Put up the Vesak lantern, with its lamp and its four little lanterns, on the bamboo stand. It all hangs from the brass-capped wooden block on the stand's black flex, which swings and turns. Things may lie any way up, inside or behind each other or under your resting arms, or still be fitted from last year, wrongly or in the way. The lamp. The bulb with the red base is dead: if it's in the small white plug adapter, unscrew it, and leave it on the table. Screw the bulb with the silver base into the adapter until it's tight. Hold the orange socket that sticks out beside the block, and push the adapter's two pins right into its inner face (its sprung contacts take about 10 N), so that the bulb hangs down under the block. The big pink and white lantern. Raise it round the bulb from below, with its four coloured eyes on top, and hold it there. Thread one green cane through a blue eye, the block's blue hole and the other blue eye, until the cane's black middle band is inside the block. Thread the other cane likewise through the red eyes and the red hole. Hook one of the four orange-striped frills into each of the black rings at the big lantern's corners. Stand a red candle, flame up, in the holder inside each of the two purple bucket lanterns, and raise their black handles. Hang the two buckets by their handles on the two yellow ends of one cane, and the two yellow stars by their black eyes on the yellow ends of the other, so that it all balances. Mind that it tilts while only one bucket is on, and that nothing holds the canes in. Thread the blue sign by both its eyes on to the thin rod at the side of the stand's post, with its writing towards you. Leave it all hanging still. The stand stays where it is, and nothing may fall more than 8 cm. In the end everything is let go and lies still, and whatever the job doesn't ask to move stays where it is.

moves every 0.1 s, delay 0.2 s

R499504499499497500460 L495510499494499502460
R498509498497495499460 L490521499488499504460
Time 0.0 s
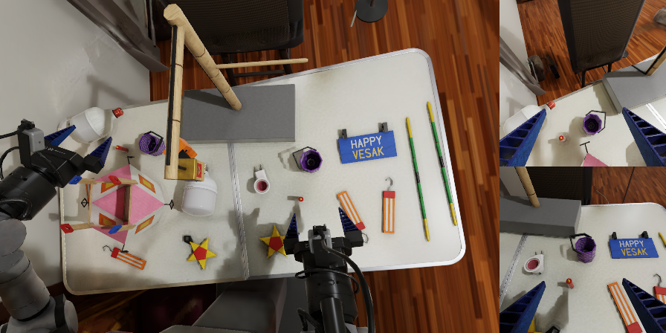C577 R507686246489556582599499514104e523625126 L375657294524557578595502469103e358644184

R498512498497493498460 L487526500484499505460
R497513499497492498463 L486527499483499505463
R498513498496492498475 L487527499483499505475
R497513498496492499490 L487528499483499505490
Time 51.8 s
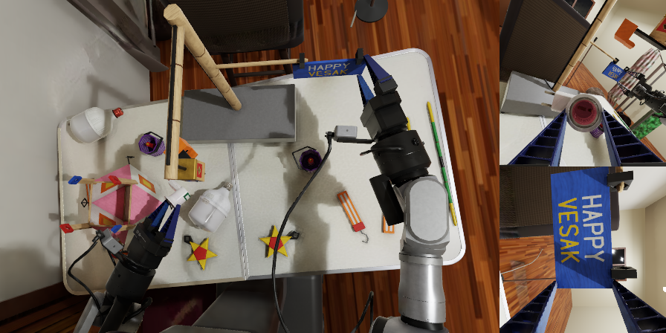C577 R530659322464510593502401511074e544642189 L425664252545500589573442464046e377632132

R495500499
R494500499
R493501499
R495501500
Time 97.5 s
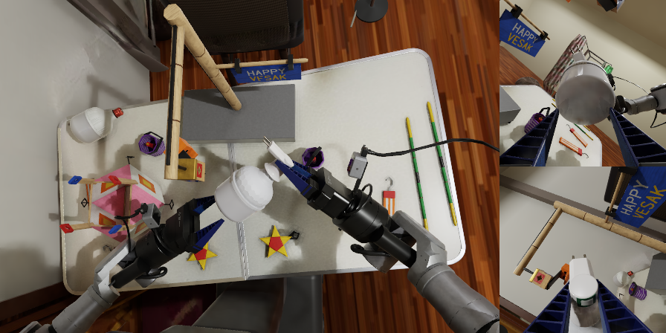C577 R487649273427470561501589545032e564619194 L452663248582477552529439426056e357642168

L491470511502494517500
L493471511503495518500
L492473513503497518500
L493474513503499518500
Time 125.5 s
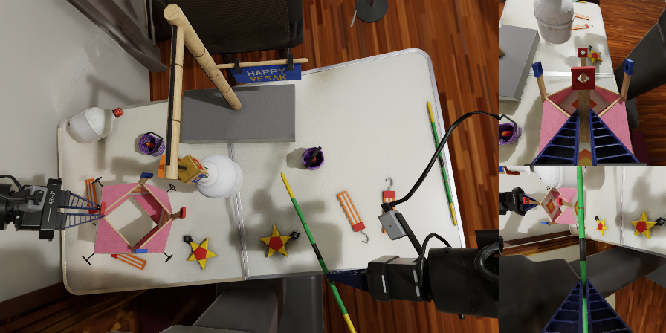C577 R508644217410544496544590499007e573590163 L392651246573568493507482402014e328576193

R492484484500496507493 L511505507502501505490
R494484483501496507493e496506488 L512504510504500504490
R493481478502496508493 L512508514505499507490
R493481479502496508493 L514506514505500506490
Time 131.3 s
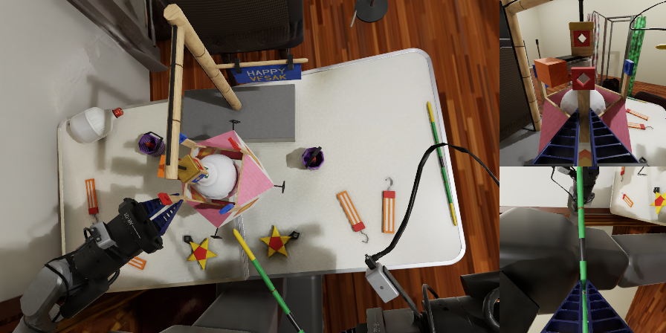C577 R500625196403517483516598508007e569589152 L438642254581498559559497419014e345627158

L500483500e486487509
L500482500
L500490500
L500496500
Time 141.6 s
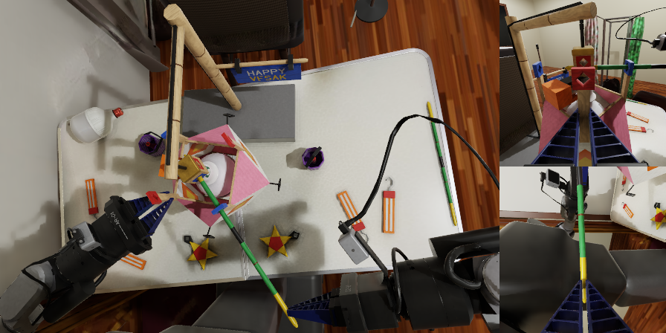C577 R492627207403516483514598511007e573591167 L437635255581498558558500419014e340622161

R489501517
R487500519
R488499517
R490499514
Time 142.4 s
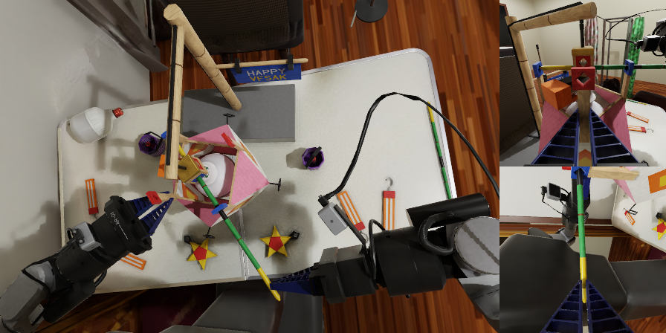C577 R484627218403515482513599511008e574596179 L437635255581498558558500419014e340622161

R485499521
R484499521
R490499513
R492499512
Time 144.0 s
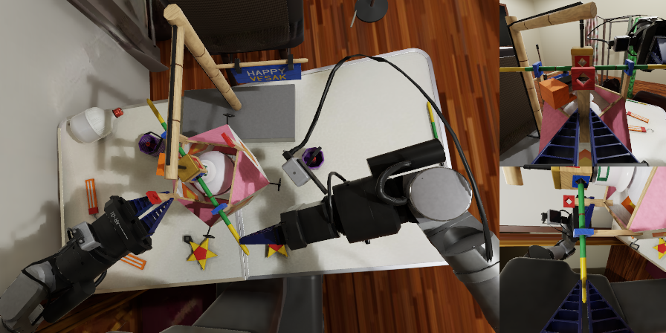C577 R472627235403516481514598511008e569608196 L437635255581498558558500419014e340622161

hold
hold
hold
hold
hold
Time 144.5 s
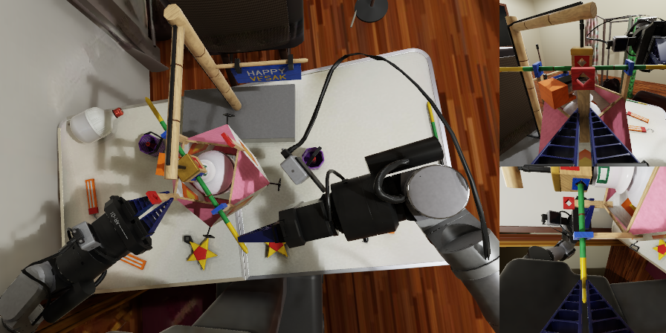C577 R472627236403516481514598511008e569608196 L437635255581498558558501419014e340622161

hold
hold
hold
hold
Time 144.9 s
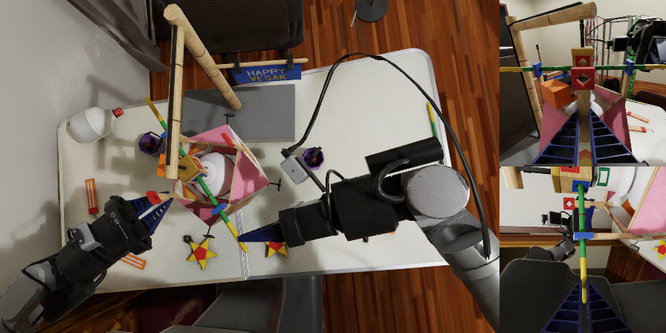C577 R472627236403516481514598511008e569608196 L437635255581498558558501419014e340622161

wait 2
R499500501
R498500502
R499500502
hold
R500501500500500500516
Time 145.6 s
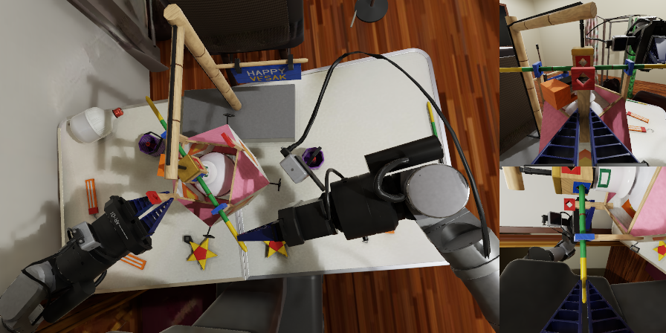C577 R472626236403516481514598512008e569608197 L437635255581498558558501419014e340622161

R500501500500500500516
R500501500499500500510
hold
hold
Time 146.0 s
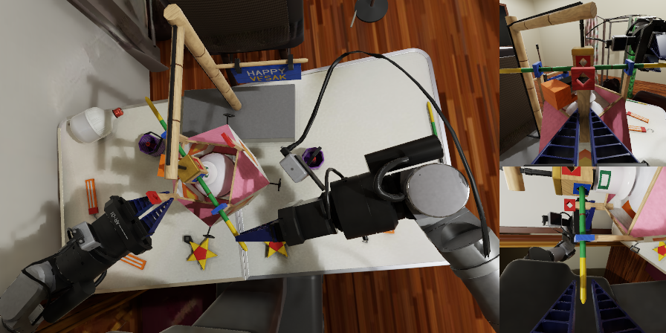C577 R472626237403516481514598511023e569608197 L437635255581498558558501419014e340622161

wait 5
R513498503
R526496505
R534500509502502498505
R536504509502502497505
R530505508502502497500
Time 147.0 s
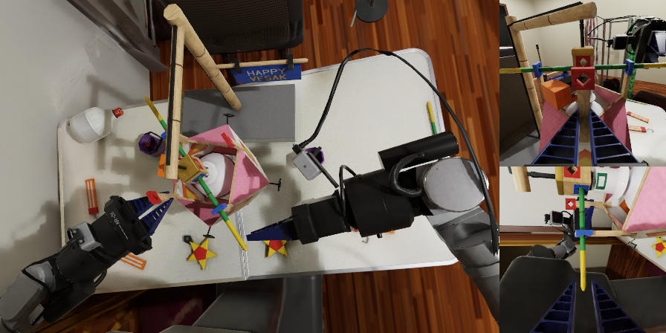C577 R480626238403516481514598512025e570606196 L437635255581498558558501419014e340622161

R527512507503503494500
R528519506504503491500
R530522507504504490500
R519513504502503494500e502498494
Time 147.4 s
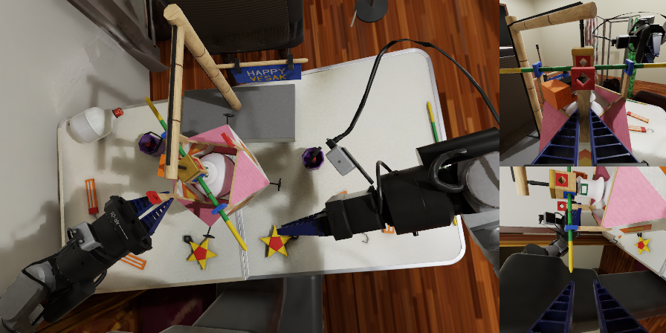C577 R494632240405527486525596515027e572602193 L437635255581498558558501419014e340622161

R519513504502502494500e501499495
R524518505504503492500
R530523507504504490500
R518514504502502494500
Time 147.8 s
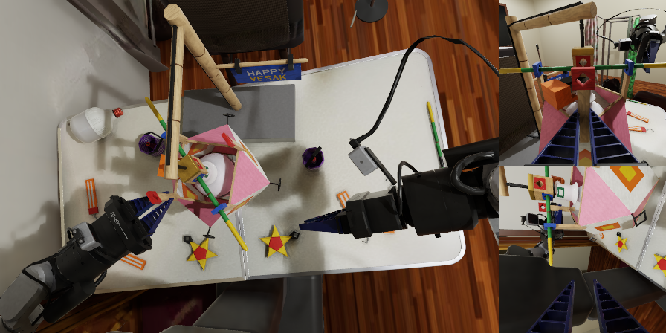C577 R501637242407536490534592518027e573600191 L437635255581498558558501419014e340622161

R518513504502502494500
R524518505504503491500
R530523507505504490500
R518514504503502494500
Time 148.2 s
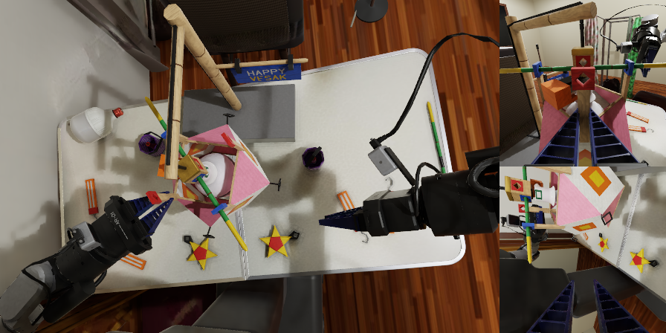C577 R510644243412546494544587520027e573597189 L437635255581498558558501419014e340622161

R519513504502502494500
R525518506504503491500
R530523507504504490500
R518513503502502494500
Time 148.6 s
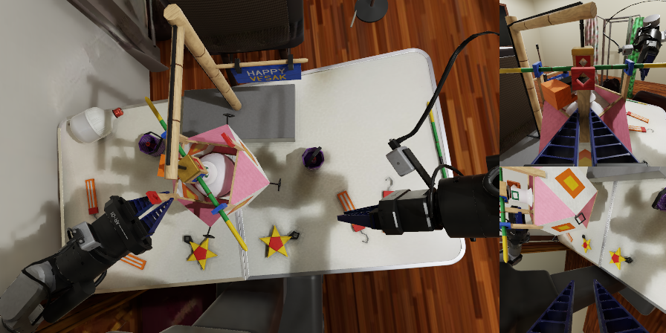C577 R520652245417556500554581522027e574595188 L437635255581498558558501419014e340622161

R519513504502503494500
R525519505504503491500e501501494
R530523506504504490500e500502493
R517512504503502495500
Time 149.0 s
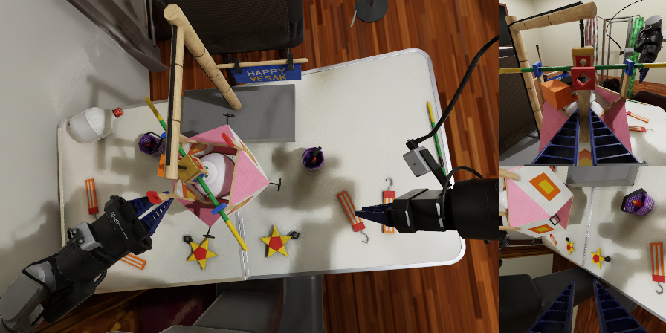C577 R529659247424565505564573523027e574593186 L437635255581498558558501419014e340622161

R518513504503502494500
R525518506504503491500
R531522506504504490500
R519513503503502494500
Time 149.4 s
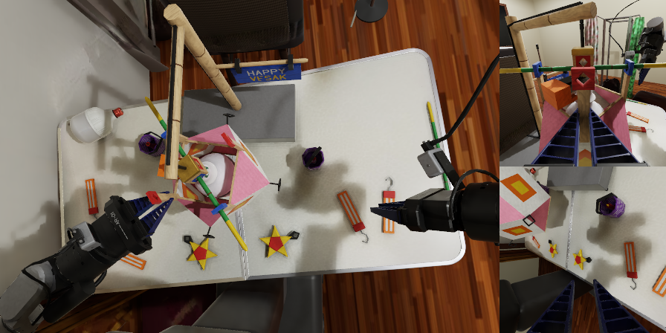C577 R538666249431572511572565523027e574594184 L437635255581498558558501419014e340622161

R518513503503502494500
R525518506504502491500
R530522506504503490500
R518514503502502494500
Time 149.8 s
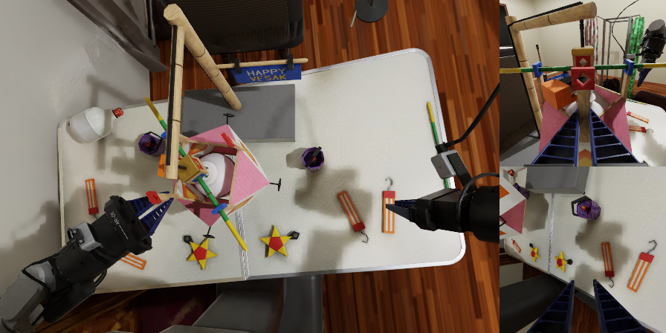C577 R547672251440579517580555524027e574593183 L437635255581498558558501419014e340622161

R518514502502502494500
R525519505503503491500
R530523504504504490500
R517514502502502495500e499508496
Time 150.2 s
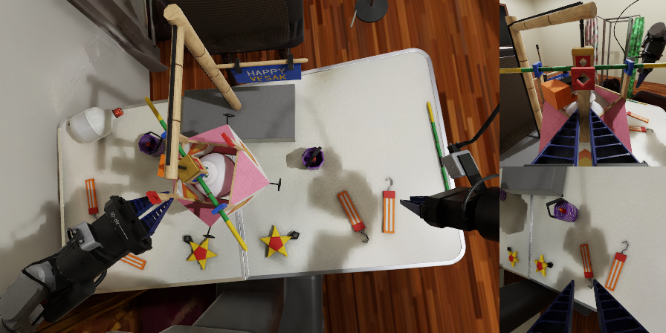C577 R557679253450584522586545523027e574594182 L437635255581498558558501419014e340622161

R518514502502502494500e499509496
R525517507504503492500
R530521506505503490500
R518514502502502494500
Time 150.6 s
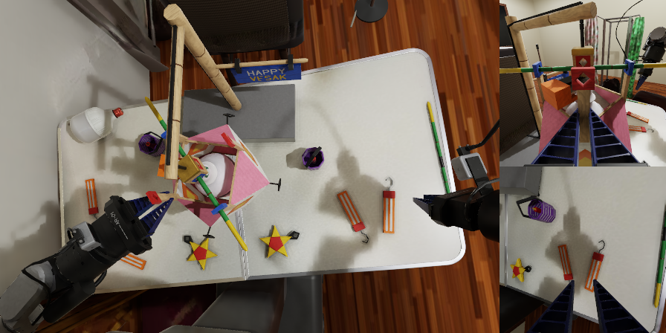C577 R566686254460588527591535521027e574597181 L437635255581498558558501419014e340622161

R517513502502502494500
R525518505504503492500
R529522505504503490500
R518514502502502494500
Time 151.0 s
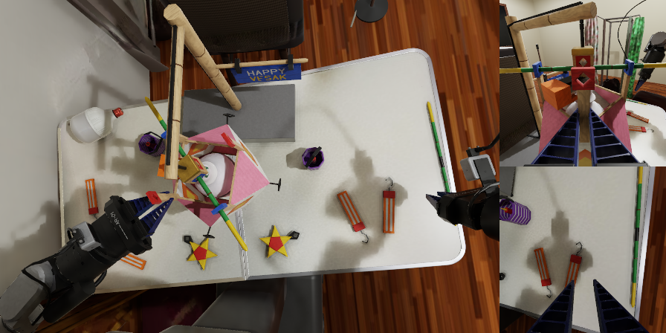C577 R575693256471590533595524519027e573599181 L437635255581498558558501419014e340622161

R516512504502502495500
R521515505503502493500
R521516504503502492500
R517513504503502494500
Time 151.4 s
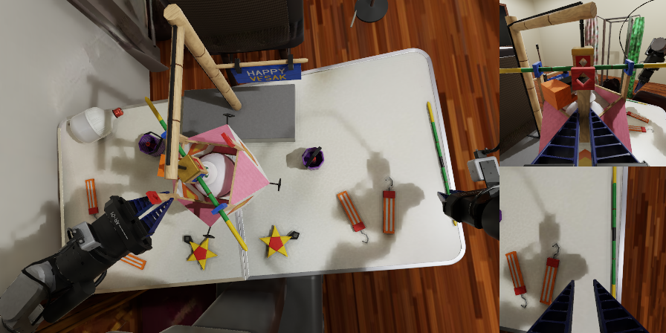C577 R584699257482591536598513516027e573603181 L437635255581498558558501419014e340622161

R511508503502501496500
R510507502501501497500
R509506502501501497500
R509506501501501497500
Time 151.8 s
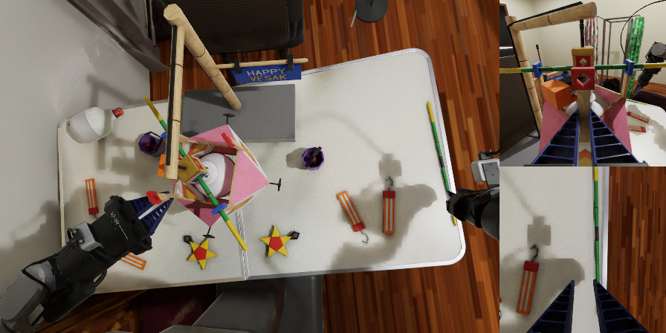C577 R589703258488591539599506514027e572605181 L437635255581498558558501419014e340622161

R507504502
R506504502501500498500
R505503501501500498500
R505504500501501498500
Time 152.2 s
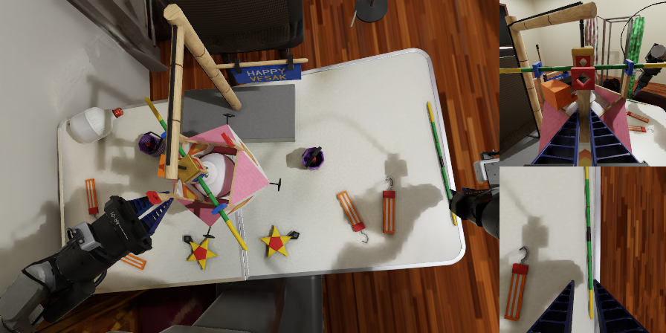C577 R592705258492591540599503514027e571607181 L437635255581498558558501419014e340622161

R506504500
R504504499501500499500
R502501501
hold
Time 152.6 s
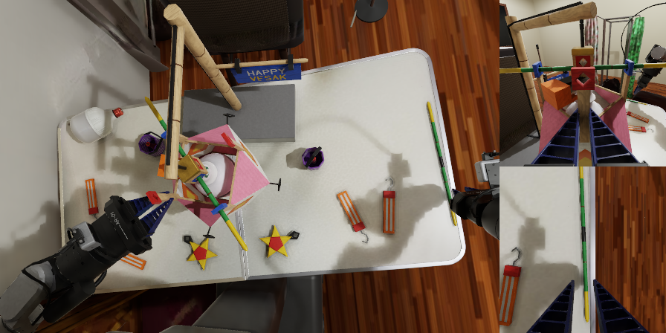C577 R594707259494591541599501513027e571608181 L437635255581498558558501419014e340622161

hold
hold
R500508505
R500518509
R499522509
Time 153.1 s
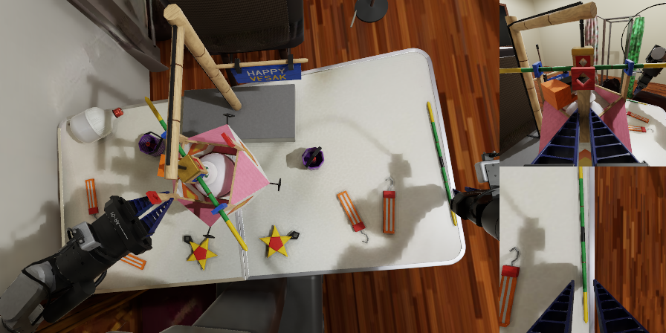C577 R594708259494590542599500513027e570610183 L437635255581498558558501419014e340622161

R499519508
R500511506
R500509505
R500510505
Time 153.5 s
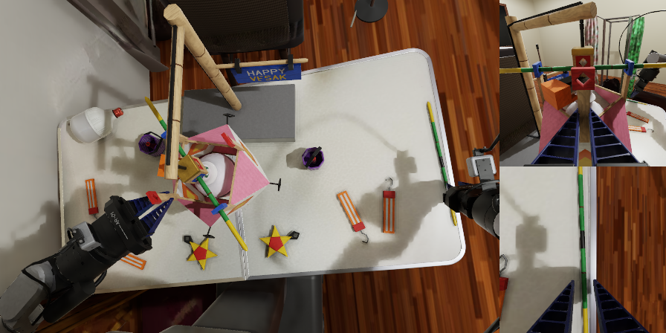C577 R593715263494590542599501513027e567616187 L437635255581498558558501419014e340622161

R499510504
R500505502
R500504502
R500506502
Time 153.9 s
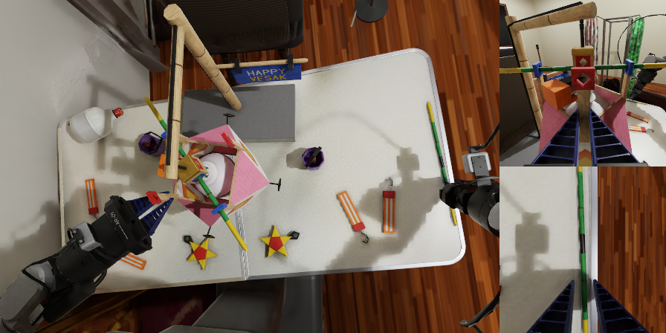C577 R593718265494590542599501513027e565618191 L437635255581498558558501419014e340622161

R499506502
R500506502
R500505502
R500504501
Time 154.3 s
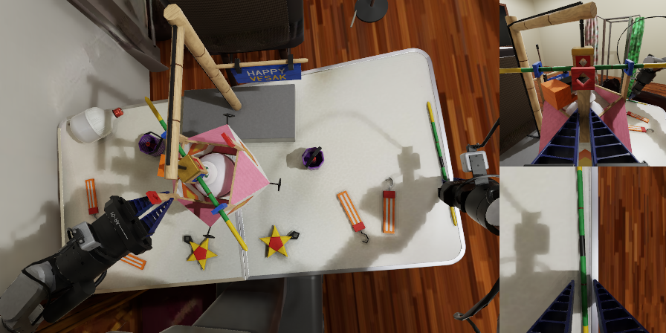C577 R593720266494590542599500513027e564620193 L437635255581498558558501419014e340622161

R500502501
hold
hold
hold
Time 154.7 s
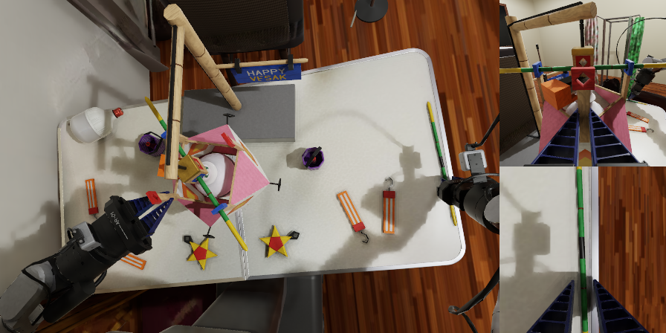C577 R593721266494590542599501513027e563621194 L437635255581498558558501419014e340622161

R500501499500500499488
R500502500500500499488
R499502500500500500493
hold
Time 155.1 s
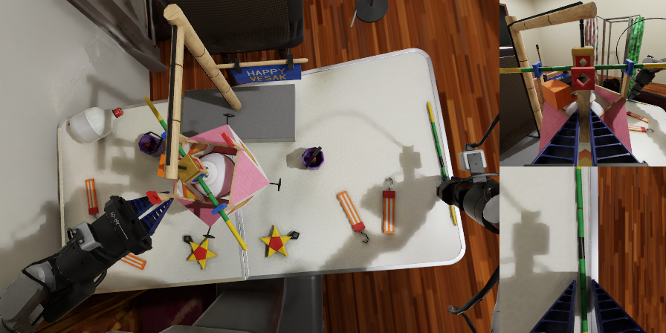C577 R593722266495591542599500513017e563621194 L437635255581498558558501419014e340622161

hold
hold
R500500501
R500501501
hold
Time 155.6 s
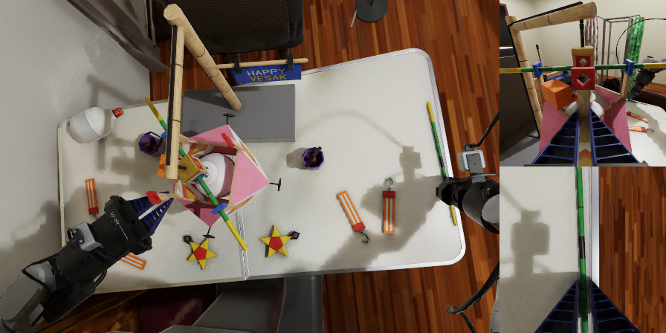C577 R593722266495591542599500513016e563621194 L437635255581498558558501419014e340622161

hold
R499502501
R499503502
R500503501500500500484
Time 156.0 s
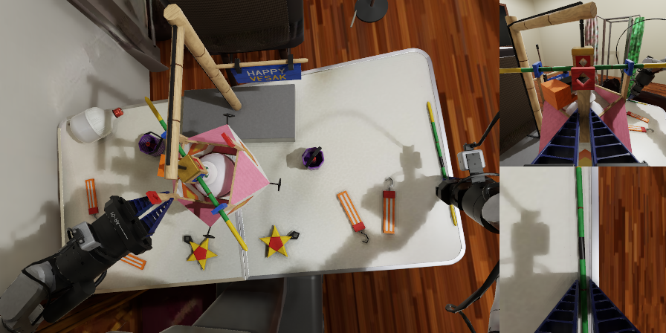C577 R593722266495590542599500513016e563621195 L437635255581498558558501419014e340622161

R501501500500500500484
R500501500500500500493
R500501500500500500493
R500500500500500500493
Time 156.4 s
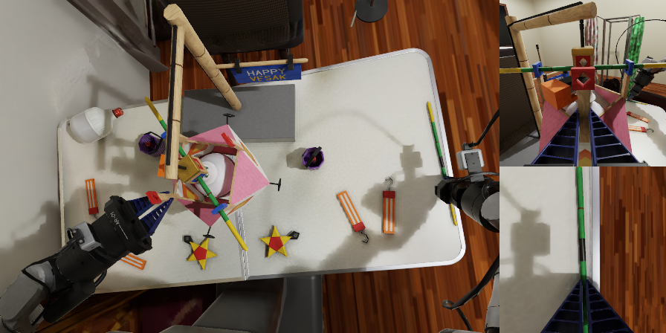C577 R593723267494590542599500513007e562622196 L437635255581498558558501419014e340622161

hold
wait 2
R500500499
R500500500
hold
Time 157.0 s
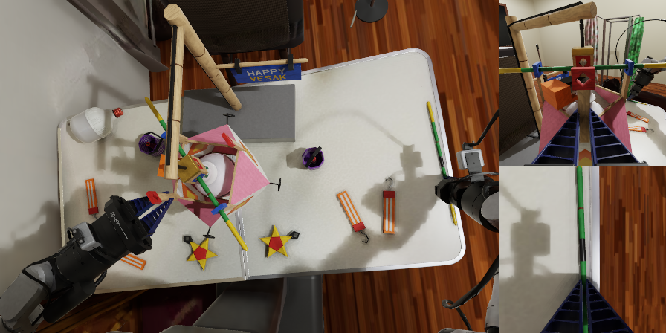C577 R593723267494590542599500513007e562622196 L437635255581498558558501419014e340622161

hold
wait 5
R500485500 L499500502500504500490
R500471500 L498500504500507500490
R495463503504497497493 L495499507501507501490
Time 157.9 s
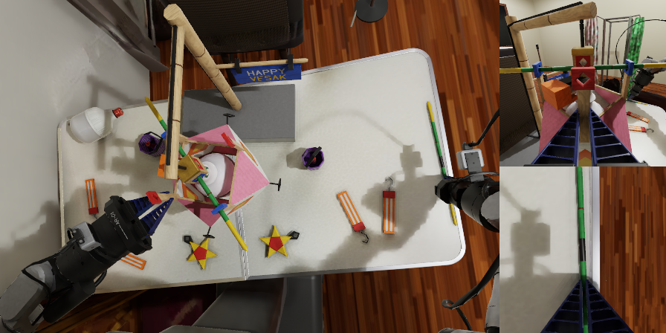C577 R593721267495591542599500512007e564620193 L437635254583498556556500417014e340622162

R489465505507495495493 L496500506501507501490
R486471504506495495493 L497500505501506500490
R484472506508495494493 L497500505500506500490
R482470509511493492493 L497500506500507500490
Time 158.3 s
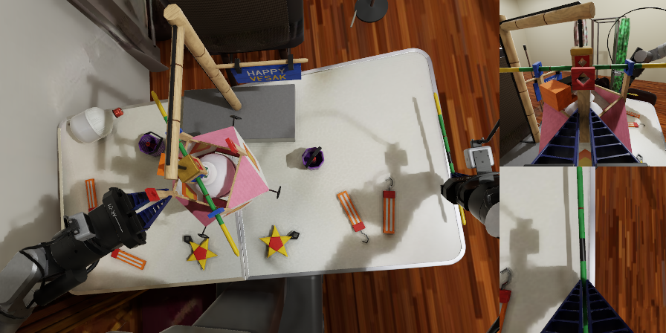C577 R591707269499588548599493515007e570610184 L436635256588498547547501412014e338622168

R483477506509493494493 L497500506501506500490
R482477506509494494493 L497500506500506500490
R482472508511494491493 L497499506500507500490
R482478507509494494493e499501481 L498499505500505501490
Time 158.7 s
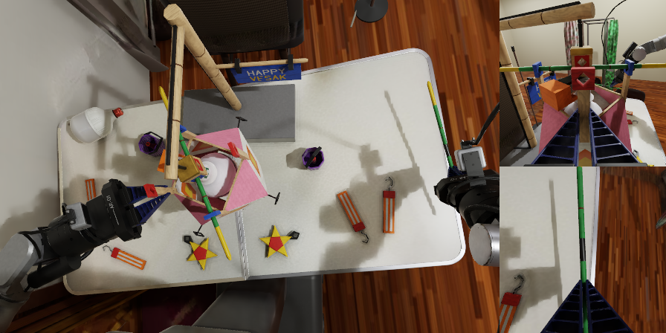C577 R587697272505580560596479520007e572604177 L435635258592498538538500408014e337623174

R483479507509494494493 L499501503
R484473509512493491493
R485480506509495495493
R486482505509495495493
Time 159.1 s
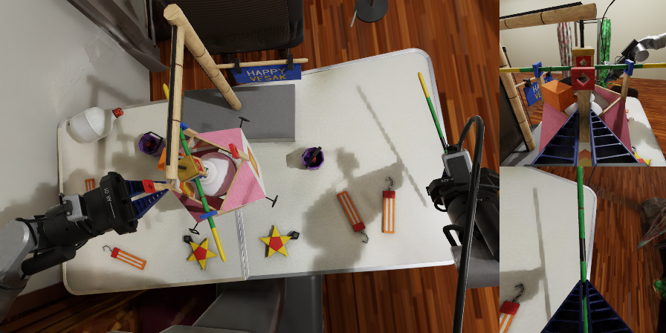C577 R581687276508569572590464525007e571605169 L435635259594499534534501406014e337622177

R484475509512493491493
R479472511514492490493
R480472511515491490493
R480474509515491490493
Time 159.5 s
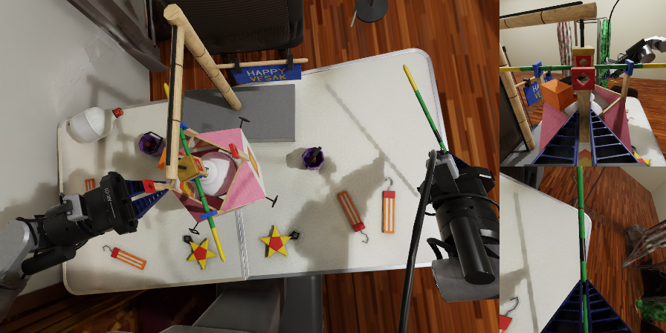C577 R575678279509557582582449526007e566612161 L435635259594499534534501406014e337622177

R481475509514492490493
R481475509514491490493
R481475509514491490493
R482477508513491490493
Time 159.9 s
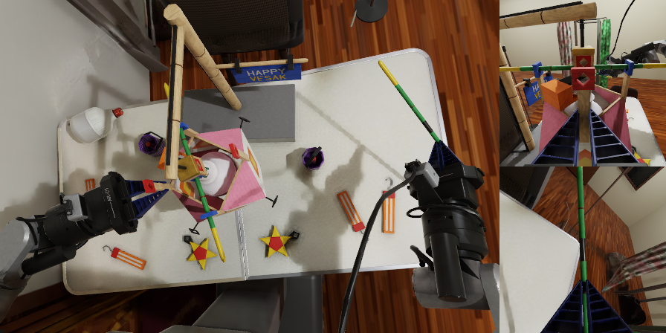C577 R568667284505537593568431524007e560620155 L435635259594499534534501406014e337622177

R481477509513490490493
R482477509513489489493
R482478508513490490493
R482478508513489490493
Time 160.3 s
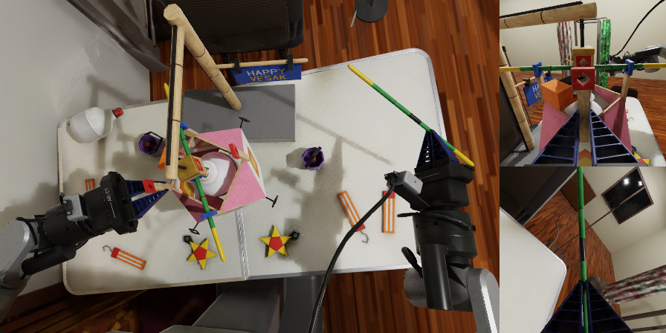C577 R560658287495519598553417519007e555625153 L435635259594499534534501406014e337622177

R481478508512488490493
R481479507511488490493
R480478507511488490493
R480477507511487490493
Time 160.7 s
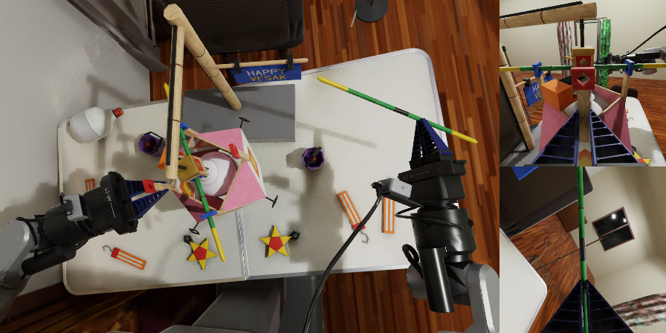C577 R552647291479502598534407509007e556627157 L435635259594499534534501406014e337622177

R479477507511486491493
R479477506510486491493
R479476506509486491493
R479475506509485491493
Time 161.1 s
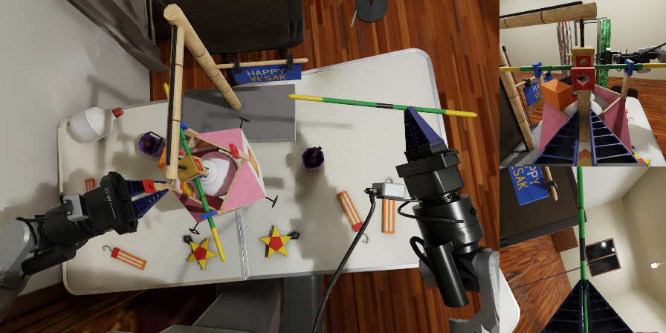C577 R544639293462493592522402501007e559626163 L435635259594499534534501406014e337622177

R479476506509484492493
R488486504506491495493
R489488503505492496493
R486487502505490496493
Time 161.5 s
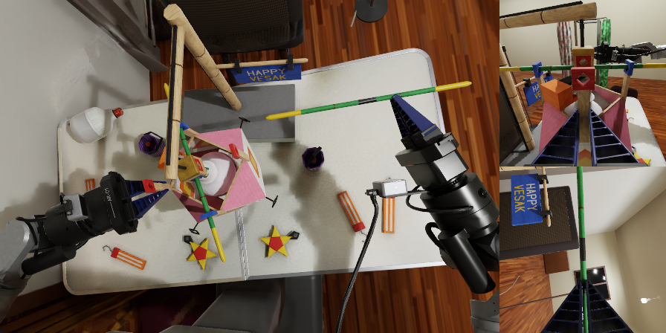C577 R537630296445488582511401493007e563622171 L435635259594499534534501406014e337622177

R487484503505491496493
R492491502503494497493
R493492501502495498493
R493493501502495498493
